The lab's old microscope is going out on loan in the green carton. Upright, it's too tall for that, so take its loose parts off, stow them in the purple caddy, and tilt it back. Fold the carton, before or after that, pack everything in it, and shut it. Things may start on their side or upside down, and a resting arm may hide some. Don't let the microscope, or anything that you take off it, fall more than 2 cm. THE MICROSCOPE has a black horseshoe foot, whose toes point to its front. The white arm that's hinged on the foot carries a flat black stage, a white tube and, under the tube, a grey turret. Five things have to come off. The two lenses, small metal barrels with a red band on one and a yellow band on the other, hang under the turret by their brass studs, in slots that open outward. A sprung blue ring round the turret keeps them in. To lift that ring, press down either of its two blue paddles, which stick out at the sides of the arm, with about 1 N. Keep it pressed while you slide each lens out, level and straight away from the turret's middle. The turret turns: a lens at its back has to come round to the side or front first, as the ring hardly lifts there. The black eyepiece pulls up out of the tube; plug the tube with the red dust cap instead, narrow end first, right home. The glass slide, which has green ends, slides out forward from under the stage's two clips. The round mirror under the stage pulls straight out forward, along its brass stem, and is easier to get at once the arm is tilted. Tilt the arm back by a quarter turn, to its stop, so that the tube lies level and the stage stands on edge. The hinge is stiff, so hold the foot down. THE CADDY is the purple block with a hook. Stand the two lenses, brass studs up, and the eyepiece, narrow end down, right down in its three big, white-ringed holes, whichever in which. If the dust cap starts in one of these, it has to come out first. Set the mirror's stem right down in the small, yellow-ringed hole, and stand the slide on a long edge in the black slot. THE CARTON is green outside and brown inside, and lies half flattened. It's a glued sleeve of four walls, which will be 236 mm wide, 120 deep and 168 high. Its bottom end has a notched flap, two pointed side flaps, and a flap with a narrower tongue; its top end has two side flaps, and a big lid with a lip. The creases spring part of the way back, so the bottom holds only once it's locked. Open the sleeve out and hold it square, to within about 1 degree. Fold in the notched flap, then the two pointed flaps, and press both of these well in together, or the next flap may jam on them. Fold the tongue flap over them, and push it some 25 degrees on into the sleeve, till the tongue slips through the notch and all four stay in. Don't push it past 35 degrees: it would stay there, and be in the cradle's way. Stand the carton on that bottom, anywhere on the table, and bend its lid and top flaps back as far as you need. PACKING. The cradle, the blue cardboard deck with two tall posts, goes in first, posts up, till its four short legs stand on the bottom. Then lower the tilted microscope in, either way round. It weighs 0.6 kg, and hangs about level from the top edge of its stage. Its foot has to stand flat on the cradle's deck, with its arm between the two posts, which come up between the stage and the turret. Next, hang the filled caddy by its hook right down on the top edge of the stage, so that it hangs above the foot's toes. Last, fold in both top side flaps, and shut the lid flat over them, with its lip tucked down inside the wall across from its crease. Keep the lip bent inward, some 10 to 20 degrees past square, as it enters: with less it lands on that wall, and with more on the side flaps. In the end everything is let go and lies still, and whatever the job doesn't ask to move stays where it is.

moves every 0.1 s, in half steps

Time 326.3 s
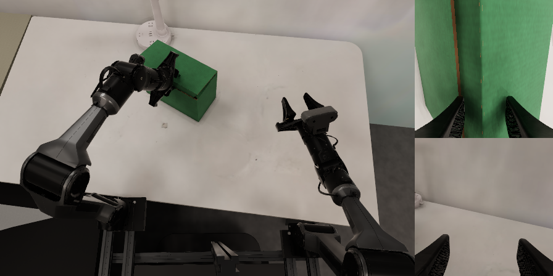C570 R561665336472516595596504527058 L477673361524582551545444569034

R579526467490532497500 L484570480481500510500
R580528462488534499500 L483572478481500508500
R574528463488530499500 L483574478481500508500
R548524476490520499500 L483574478481500510500
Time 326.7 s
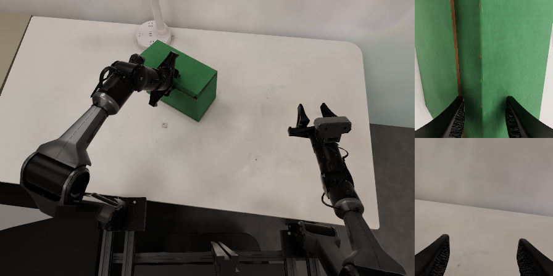C570 R573668331490520598599504509058 L477673361524582551545444569034

R525518487494510499500 L484572480481500510500
R509514495496506500500 L484546480481500508500
R507512495 L483524478481500508500
R506510497 L483504476481500508500
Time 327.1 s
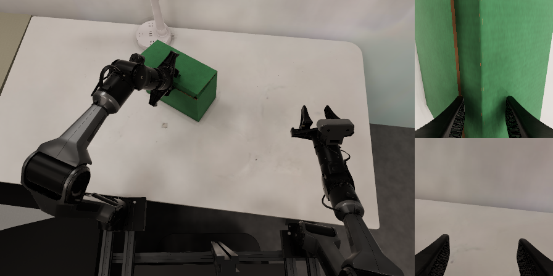C570 R575668330493520598600505506058 L477673361524584550546445570034

R504510498 L481490474481498508500
R502510498 L476466465492498503500
R500510496 L469442455504498498500
R500510496 L464430452515498492500
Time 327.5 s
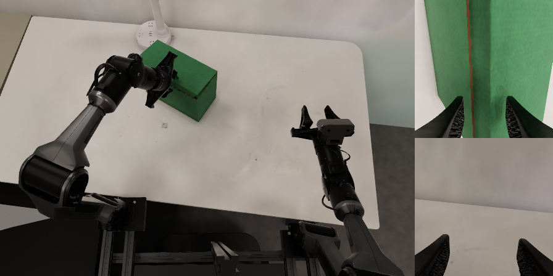C570 R575668330494520598600505506058 L475668356523585547547448572034

R502510498 L465430456519498490500
R502512498 L467442462519498488500
R502512498 L477460477513498490500
R500512498 L482466482513498492500
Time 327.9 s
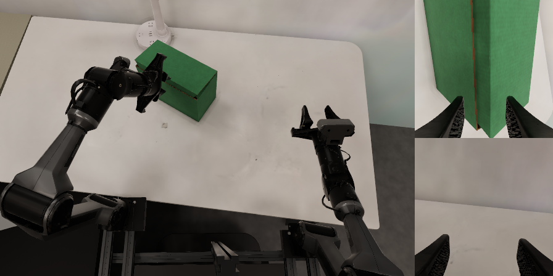C570 R575668330494520598600505505058 L472661350527580553544440567034

R500512498 L482466482511498493500
R502512498 L482466482511498493500
R502512498 L482468484511498493500
R500512498 L484472486509498495500
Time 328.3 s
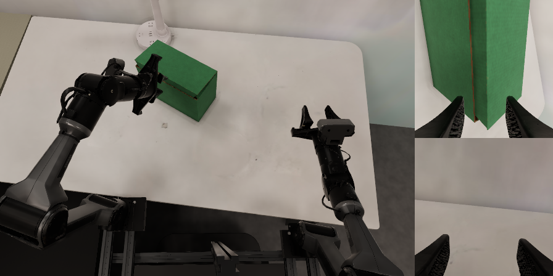C570 R575668330494520598600505505058 L470657348530577557543436564034

R500512498 L484474488509498495500
R500512498 L484474488509498495500
R500512498 L484474488509498495500
R500512498 L487478489507498495500
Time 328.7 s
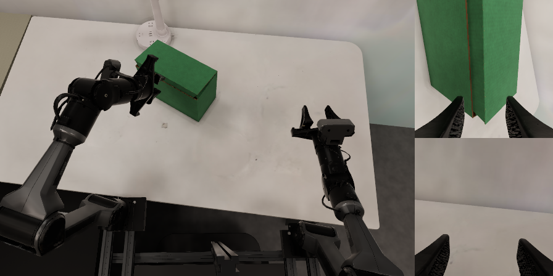C570 R575668330494520598600505505058 L469655346531574559542433562034

R502512498 L489482493505498495500
R502512498 L491486495
R500512498 L491488495
R498512498 L491490495
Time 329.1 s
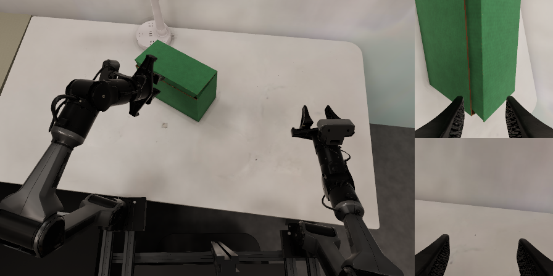C570 R575668330494520598600505505058 L469654346532574559541433561034

R500512498 L491490495
R502512498 L492490497
R500512498 L492488497
R500512498 L492488497
R500512498 L492488497
R500512498 L492488497
R500512498 L492488497
R500512498 L492488497
R502512498 L491488495
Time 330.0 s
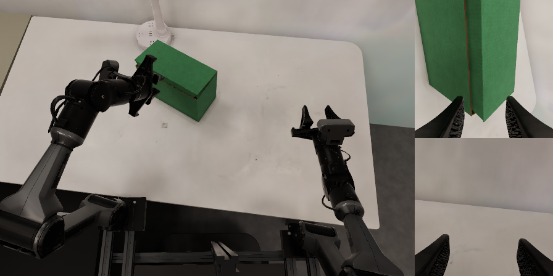C570 R575668330494520598600505505058 L469654346532573560541432561034

R502512498 L492490497
R500512498 L496496498
R500512498 L496498498
R500512498
R500512498
R500512498
R500512498
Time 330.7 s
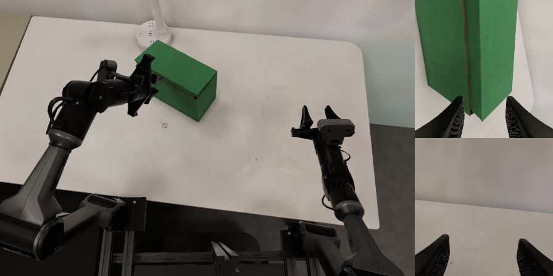C570 R575668330494520598600505505058 L468653346532573561540431561034

R500512498
R498512496
R500512498
R500512498
R500512498
R500512498 L513516521491500507465
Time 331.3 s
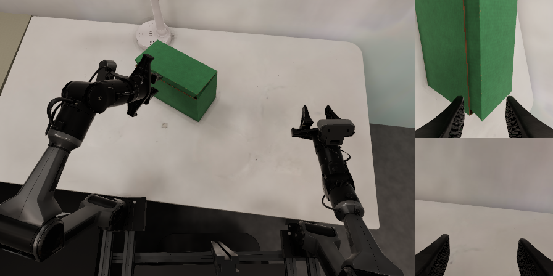C570 R575668330494520598600505505058 L468653346532573561540431561027

R502512498 L525532543481500512465
R502512498 L528536547479498513480
R500512498 L528542553476500517500
R500512498 L531544555472500519500
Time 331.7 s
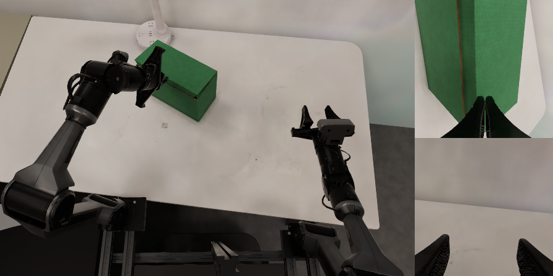C570 R575668330494520598600505505058 L472657353528579554542439567000

R500512498 L528538549476500517500
R500512498 L523546540480500515500
R498512498 L518550534482500514500
R500512498 L513538523487500510500
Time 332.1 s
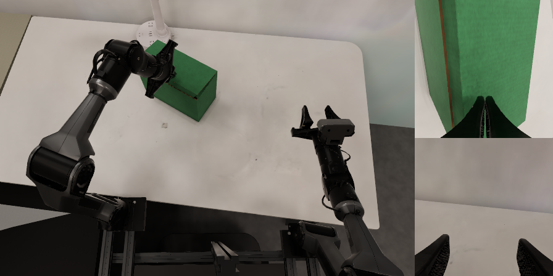C570 R575668330494520598600505505058 L477665362522588543547452574000

R500512498 L505534509491498507500
R500512498 L500534500496498504500
R500512498 L498536498
R502512498 L498540498496500504500
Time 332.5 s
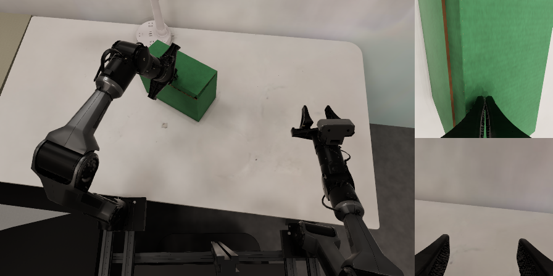C570 R575668330494520598600505505058 L477670363521589542547454575000

R502512498 L498534498
R500512498 L495536493496502504500
R498512498 L495540491495502507500
R500512498 L495540491493502507500
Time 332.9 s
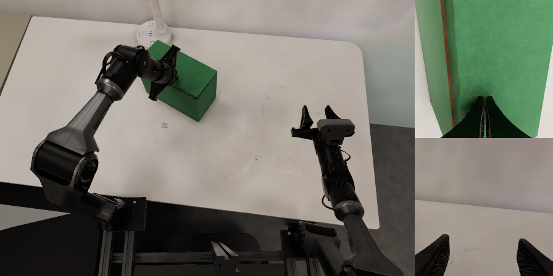C570 R575668330494520598600505505058 L477672363521588543547452574000

R502512498 L495540489493500507500
R500512498 L495542489493500505500
R500512498 L495540489493500505500
R500512498 L495532489493502505500
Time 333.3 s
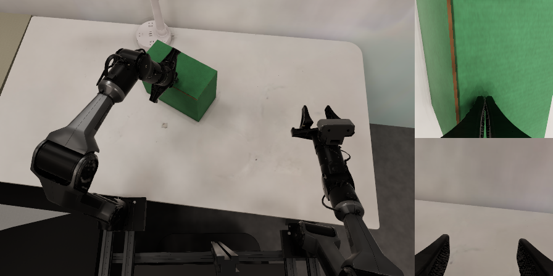C570 R575668330494520598600505505058 L477675363521588543547452574000

R500512498 L495526489493502505500
R498512498 L495526489493502507500
R500512498 L495526489493500507500
R502512498 L495526489491500505500
R500512498 L495526489491500505500
R500512498 L495524489491500505500
R500512498 L495526489491500505500
R500512498 L495526489491500505500
R500512498 L495526489491500505500
R500512498 L495526489493500505500
R500512498 L495526489491500505500
R500512498 L495524491493500505500
R502512498 L495524491493500505500
R502512498 L495524491493500505500
R500512498 L495524491493500505500
R500512498 L495524489493500505500
R500512498 L497522490493500505500
R500512498 L497522490493500505500
R500512498 L497522490493500505500
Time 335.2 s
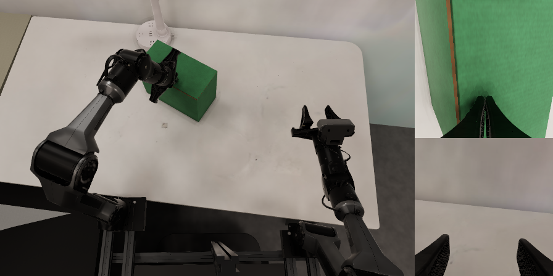C570 R575668330494520598600505505058 L477675363520588543547452574000

R500512496 L497520490493500505500
R500512496 L497520490493500505500
R500512498 L497520490493500505500
R500512498 L497520492492502503500
R500512498 L497520492492502503500
R500512498 L497492494494500503500
R498512496 L500464496498500502500
R500512498 L489440489502498500540
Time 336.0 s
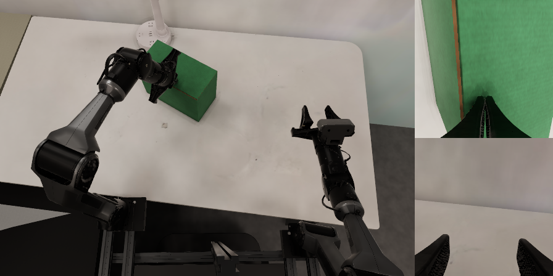C570 R575668330494520598600505505058 L477674361519590540548456576005

R500512498 L480414488509496495540
R500512498 L465408480519494492540
R500512498 L450412472525492489529
R500512498 L446428468523492489515
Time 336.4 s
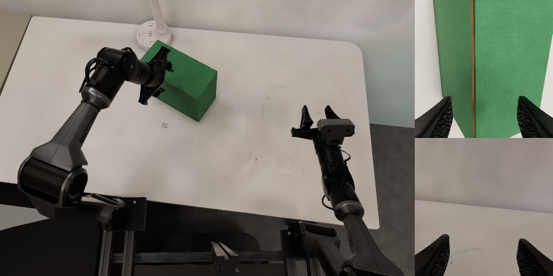C570 R575668330494520598600505505058 L470665356519587545545451575056

R500512498 L446436468525492489505
R500512498 L448438470525492487500
R500512498 L452438471525492487500
R500512498 L470446483521494489500
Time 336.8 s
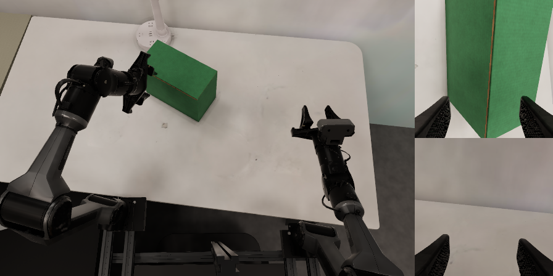C570 R575668330494520598600505505058 L461659349520583553539444573058

R500512498 L477452489519496492500
R502512498 L479454490519496492500
R502512498 L479456490519496492500
R500510498 L481456492517496494500
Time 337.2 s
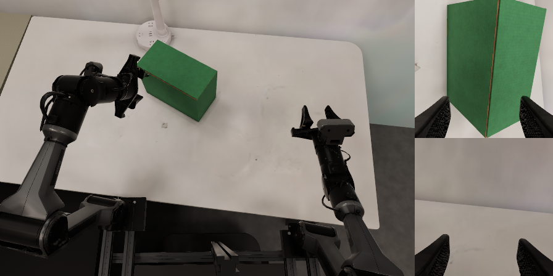C570 R575668330494520598600505505058 L456656346521580557536440571058

R500510498 L485458496515498494500
R502512498 L490460497515498494500
R502510498 L490464497513498494500
R500510498 L491466495513498494500
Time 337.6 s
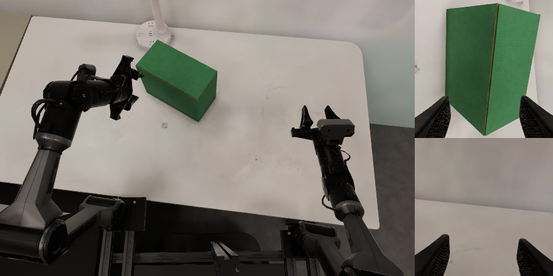C570 R575668330494521598600505505058 L454654344521578559534437570058

R500510498 L490464497513498494500
R500510498 L492466497514498496500
R500510498 L496468500512500497500
R500510498 L500472502510500497500
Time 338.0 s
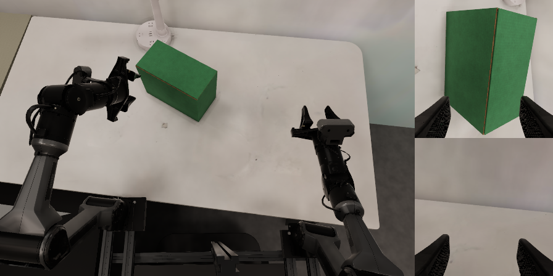C570 R575668330494521598600505505058 L452653343521576561533436569058

R500508498 L503472506510500497500
R500508498 L502474504510500497500
R500508498 L502474504510500497500
R500508498 L502474504510500497500
R502508498 L503472506510500497500
R502508498 L503472506510500497500
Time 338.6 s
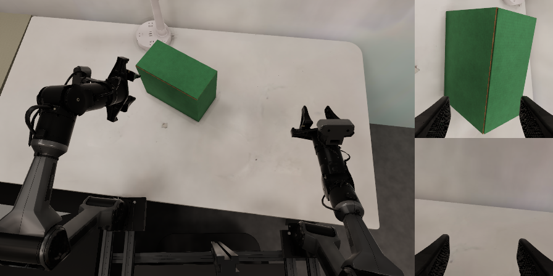C570 R575669330494521598600505505058 L452653343522576561532435569058

R500508498 L503476506510500499500
R500508498 L501476506508500499500
R500508498 L501476506508500499500
R500508498 L501478506508500499500
R500508498 L501478506508500499500
R500508498 L501478506508500499500
R502508498 L501478506508500499500
R500508498 L501478506508500499500
R500508498 L501478506508500499500
R500508498 L501480506508500499500
R502508498 L501482506506500499500
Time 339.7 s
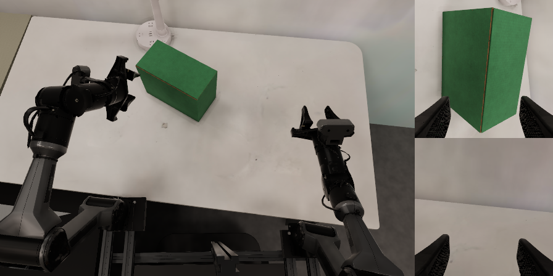C570 R575669330494521598600505505058 L452651343522575563532434568058

R500508498 L503488506
R500508498 L502492504
R500508498 L500494504
R500508498 L500494504
R500508498 L500494504
R500508498 L500494504
R502508498 L500494502
R502508498 L500494504
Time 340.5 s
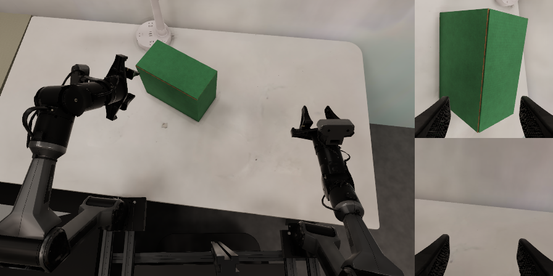C570 R575669330494521598600505505058 L452650343522574563532433567058

R500508498 L500496502
R500508498
R500508498
R500508498
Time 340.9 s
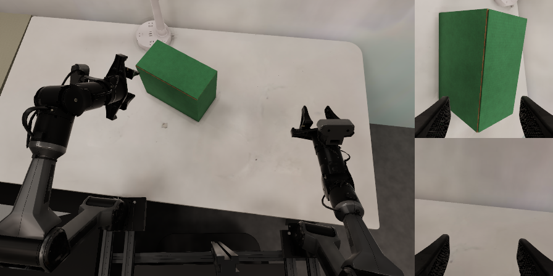C570 R575669330494521598600505505058 L452650343522574564532433567058

R500508498
R500508498
R500508498
R500508498
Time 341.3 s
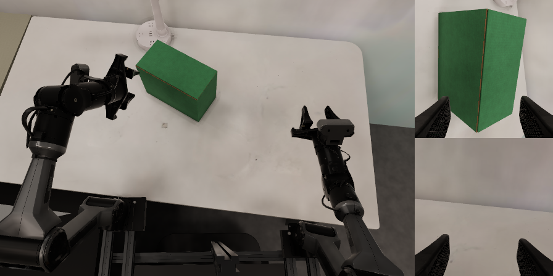C570 R575669330494521598600505505058 L452650344522574564532433567058

done
